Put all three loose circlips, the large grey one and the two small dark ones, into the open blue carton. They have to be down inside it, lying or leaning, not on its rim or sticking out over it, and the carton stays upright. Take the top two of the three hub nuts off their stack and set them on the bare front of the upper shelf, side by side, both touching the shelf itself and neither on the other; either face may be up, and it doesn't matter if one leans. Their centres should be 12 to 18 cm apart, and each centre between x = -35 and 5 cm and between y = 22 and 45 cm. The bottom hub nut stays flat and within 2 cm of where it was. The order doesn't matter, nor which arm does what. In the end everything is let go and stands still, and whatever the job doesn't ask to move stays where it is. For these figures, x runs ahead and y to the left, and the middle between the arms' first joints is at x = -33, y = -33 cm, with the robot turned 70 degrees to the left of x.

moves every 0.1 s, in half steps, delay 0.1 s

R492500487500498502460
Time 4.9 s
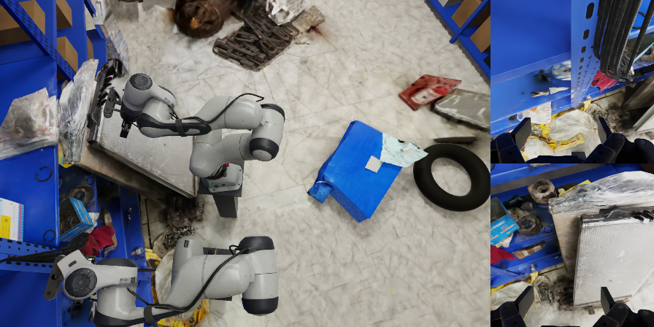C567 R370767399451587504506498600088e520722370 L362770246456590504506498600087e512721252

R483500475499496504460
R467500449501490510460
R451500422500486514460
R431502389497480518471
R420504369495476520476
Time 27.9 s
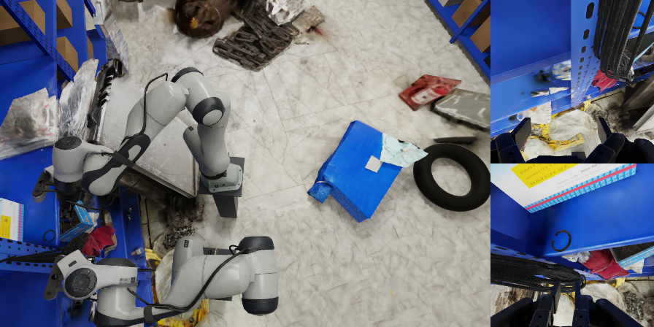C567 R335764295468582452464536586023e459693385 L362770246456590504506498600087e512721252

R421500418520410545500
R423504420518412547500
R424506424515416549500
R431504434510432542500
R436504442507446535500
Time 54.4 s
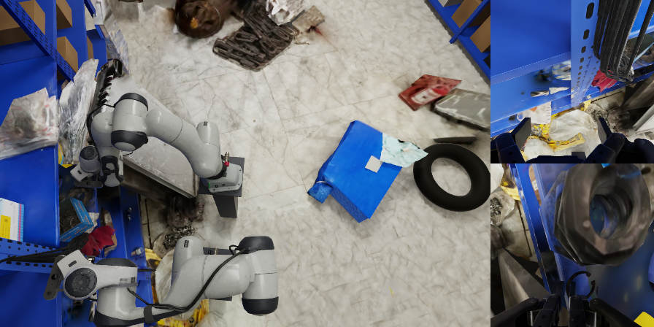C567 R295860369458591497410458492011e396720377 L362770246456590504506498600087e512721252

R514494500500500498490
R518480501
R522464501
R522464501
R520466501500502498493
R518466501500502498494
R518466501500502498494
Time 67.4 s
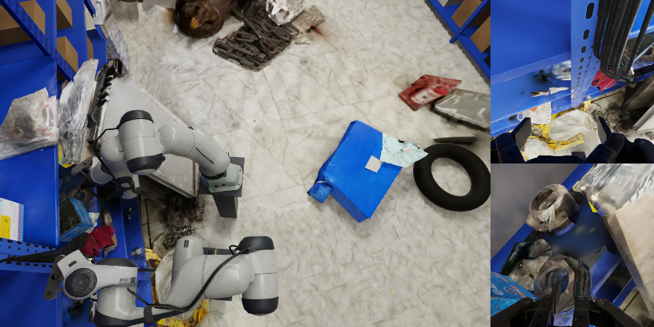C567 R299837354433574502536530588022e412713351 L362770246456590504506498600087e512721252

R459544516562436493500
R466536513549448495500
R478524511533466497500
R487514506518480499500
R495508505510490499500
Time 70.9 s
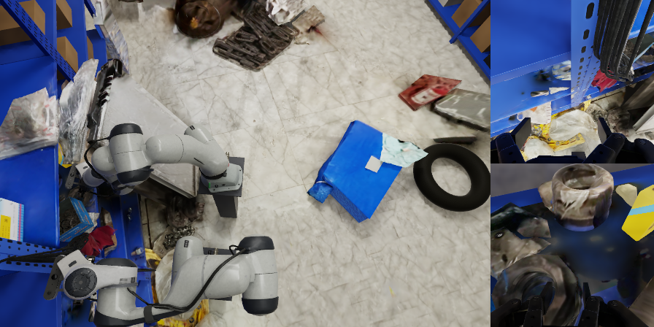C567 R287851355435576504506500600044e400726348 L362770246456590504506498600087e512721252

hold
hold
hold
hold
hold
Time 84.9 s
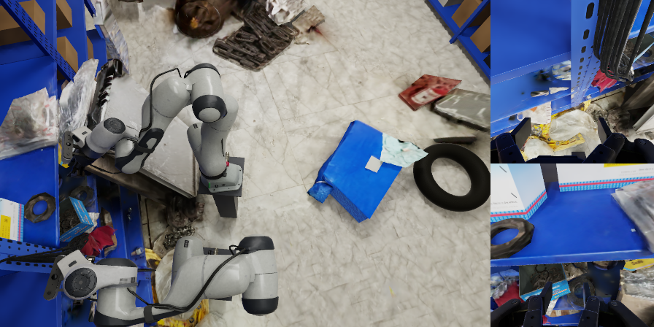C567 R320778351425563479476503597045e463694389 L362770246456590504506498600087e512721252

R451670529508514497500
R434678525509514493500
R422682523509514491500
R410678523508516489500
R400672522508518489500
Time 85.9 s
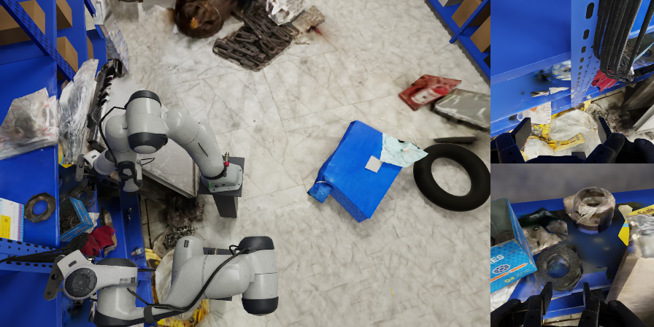C567 R303834356433574494490499599045e414707367 L362770246456590504506498600087e512721252

R411590514498516498500
R427570516498514498500
R441556516500512498500
R458538512500510500500
R470526512500508500500
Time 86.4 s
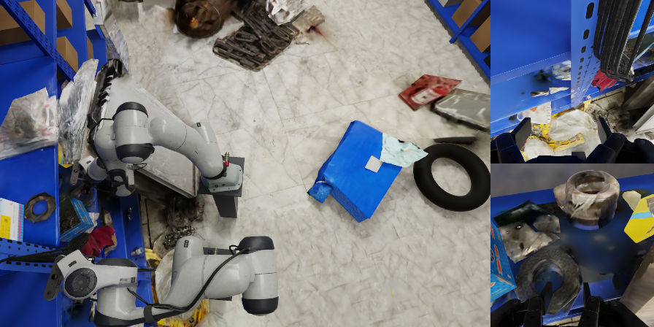C567 R293845356435576496494500600045e402716364 L362770246456590504506498600087e512721252

R478520511500508502500
R482516514502508500500
R484516516502508500500
R484516514502506500500
R484516510
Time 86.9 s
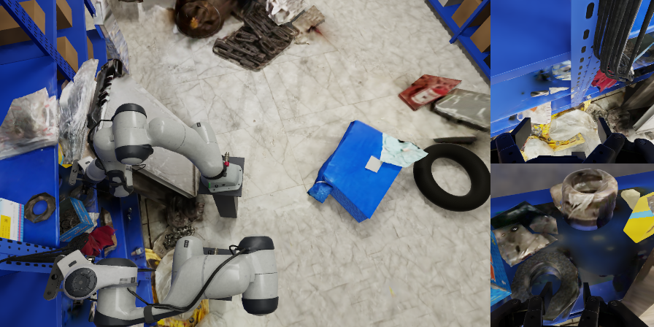C567 R292845357435576497497501600045e401718363 L362770246456590504506498600087e512721252

R489514505
R492510503
R496504499
hold
R502494502
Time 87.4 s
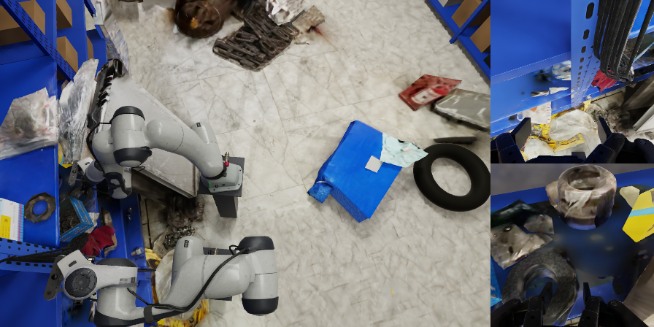C567 R290848357435576499497500600045e399720362 L362770246456590504506498600087e512721252

R501492504
R503492505
R503494505
R503494505
R505496505
R506496503
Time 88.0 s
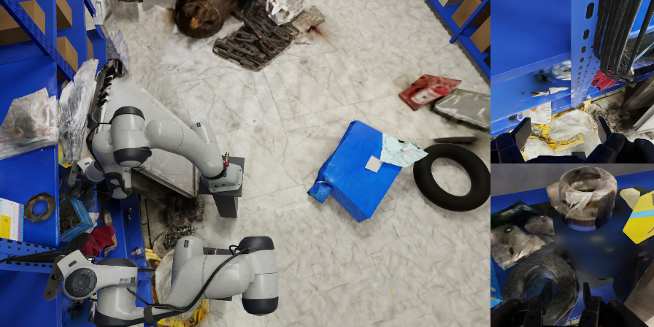C567 R290848357435576499497499600045e399720362 L362770246456590504506498600087e512721252

R506496503
R506496501
R506496499
R506496499
R506496499
R506496499
R504496499
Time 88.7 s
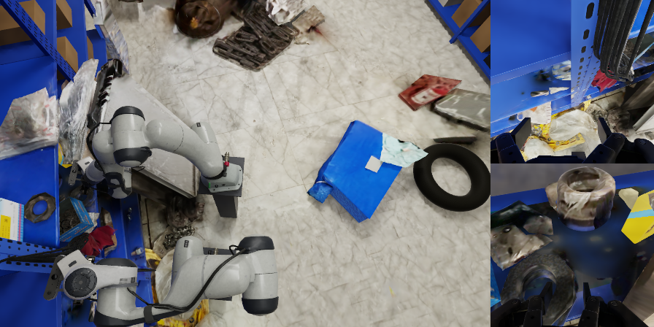C567 R290848357435576499497499600045e399720362 L362770246456590504506498600087e512721252

hold
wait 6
R486510496
R477516495500502500500
R475518494
R469520493
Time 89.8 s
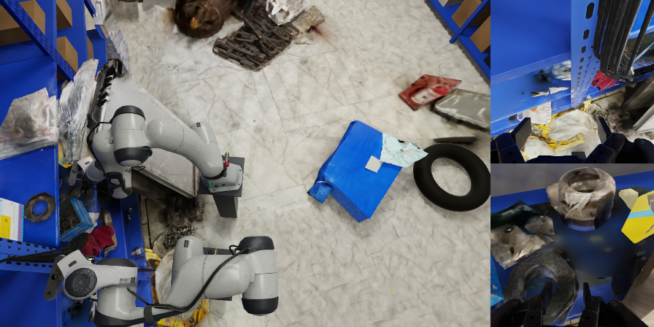C567 R291847357435576498497500600045e399719362 L362770246456590504506498600087e512721252

R463524493500504500500
R464532495
R468538497
R474542500
R476538501500506502500
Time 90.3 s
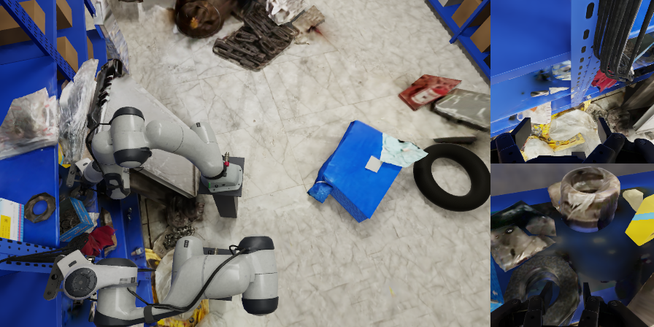C567 R289849356436577499496499600045e399721361 L362770246456590504506498600087e512721252

R476536501497506504500
R476532501497506504500
R476530501497506504500
R476528501497506504500
R476524501497506506500
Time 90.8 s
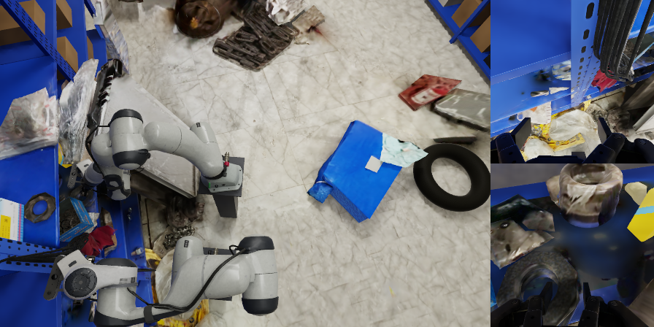C567 R289852356436577499497498600045e397723360 L362770246456590504506498600087e512721252

R476520501497506506500
R478518499497506506500
R478518499497506504500
R478516499497506504500
R480516499497504504500
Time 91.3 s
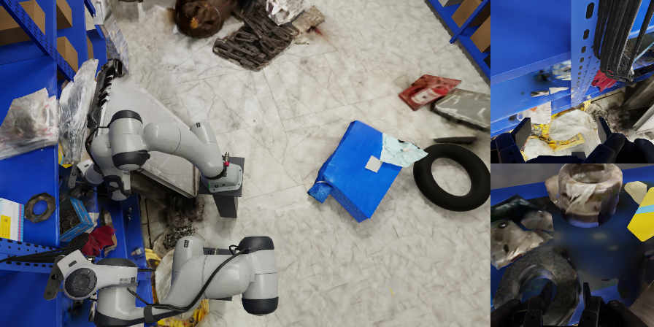C567 R288853356436576500498499600045e396724360 L362770246456590504506498600087e512721252

R486514500
R492508501
R498502502
R500496502
R502492502
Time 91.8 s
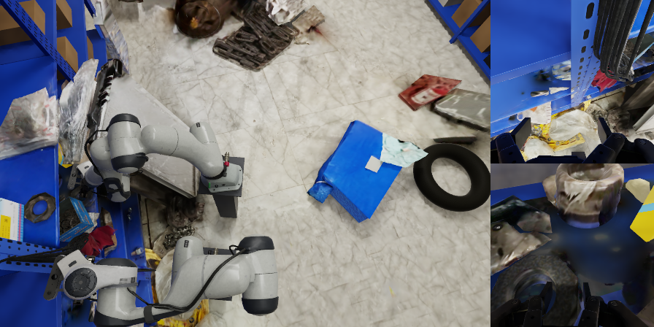C567 R285855356434575500499499600045e394727359 L362770246456590504506498600087e512721252

R504492501
R506494501
R506494501
R506494501
R506494501
R506494501
R506494501
R508496501
R508498501
R508502501
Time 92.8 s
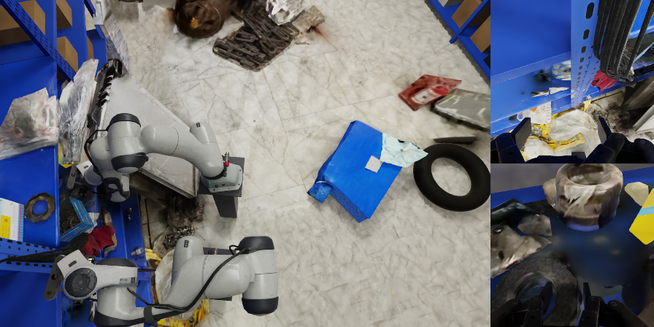C567 R285854356434575500499500600045e394727359 L362770246456590504506498600087e512721252

R506502501
R504502501
hold
hold
hold
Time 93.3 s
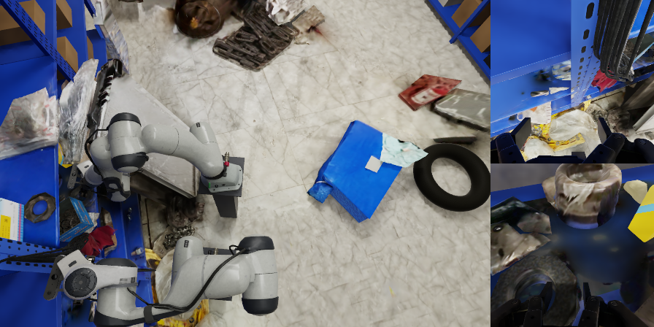C567 R286854356434576500499500600045e394726359 L362770246456590504506498600087e512721252

hold
R500500498500500500460
R500500498500500500460
R500500498500500500460
R500500500500500500474
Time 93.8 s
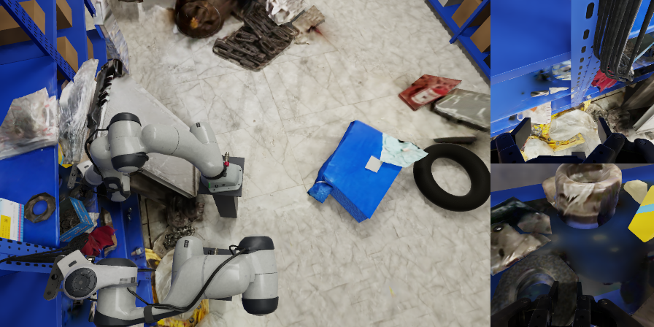C567 R286854356435576500499500600026e394726359 L362770246456590504506498600087e512721252

R500500500500500500474
R500500500500500500474
R500492500
R500486500
R500478500
R500470500
R498472500
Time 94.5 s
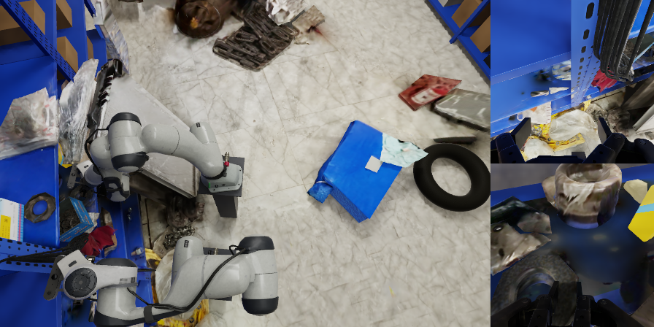C567 R286854356435576500499500600026e395726359 L362770246456590504506498600087e512721252

R498472500
R496472499
R494472499
R492472499
R492472499
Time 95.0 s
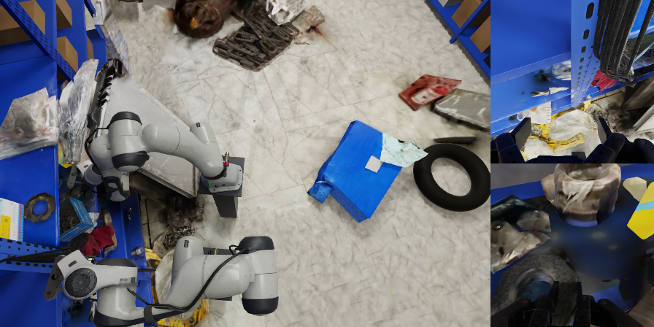C567 R287854356436577500500500600026e395725360 L362770246456590504506498600087e512721252

R490472497
R490474497
R492480499
R494488499
R498496500
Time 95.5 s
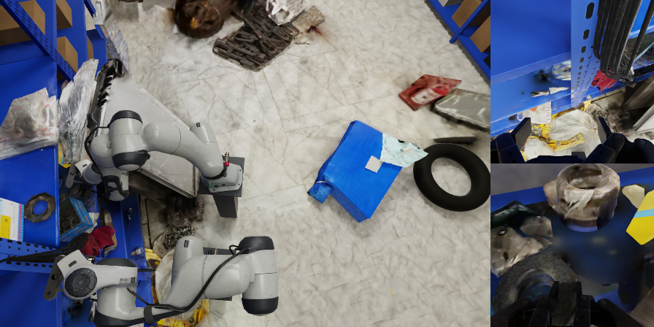C567 R286850356435576500499500600026e396723360 L362770246456590504506498600087e512721252

hold
hold
hold
hold
R496502499
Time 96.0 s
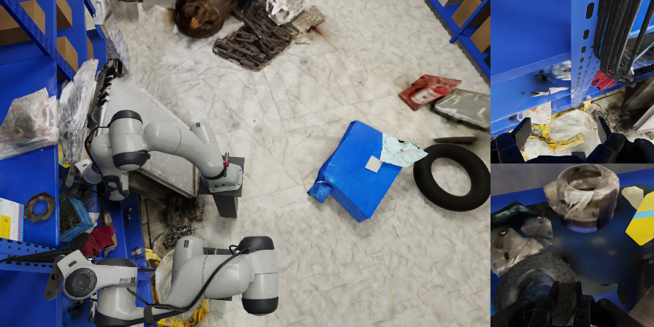C567 R286850356435576500499500600026e397723360 L362770246456590504506498600087e512721252

R496502501
R496502501
R498504502
R498504500
R498504500
R498504500
R507504507
R516504512
R527504520
R535504525
R538500528
R540496528
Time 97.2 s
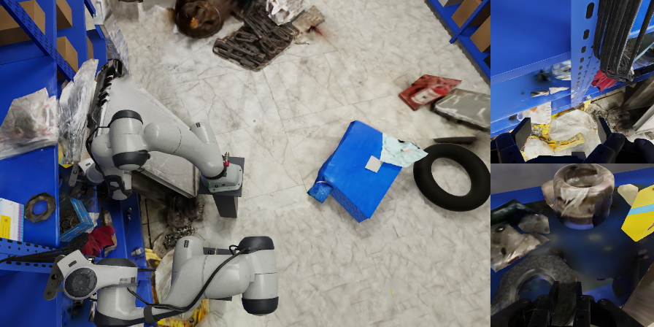C567 R290852359434575501500499600026e397723360 L362770246456590504506498600087e512721252

R541490526
R541484524
R541474522
R543464522501496496490
R546454521501494496490
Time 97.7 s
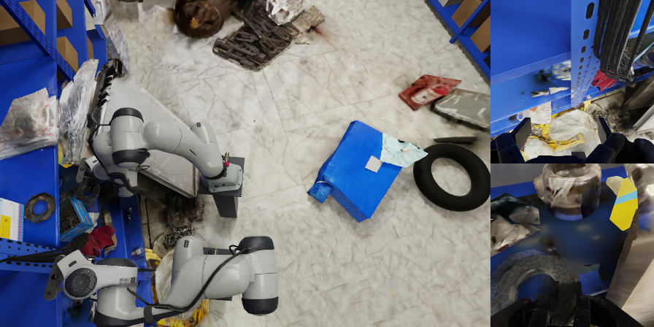C567 R295852364434575502501499600026e398721363 L362770246456590504506498600087e512721252

R549448521501494496490
R559438523501494496490
R567428528501492496490
R583404530502490498490
R595382530502490498490
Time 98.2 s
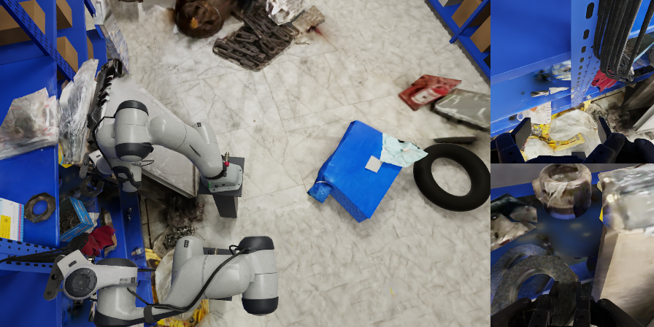C567 R303845369434575501499498600026e406713367 L362770246456590504506498600087e512721252

R599352526504488503490
R602332519503486505490
R596318508503484507490
R589312497501482508490
R578308491499482508490
